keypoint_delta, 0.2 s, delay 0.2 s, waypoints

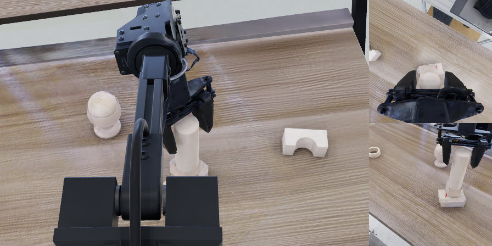R -1 571 364, 18 96 -23, -79 0 -62, 43. Camera 722, 0 84 55, 100 0 0

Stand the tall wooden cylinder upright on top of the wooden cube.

R499482499509500505496501495
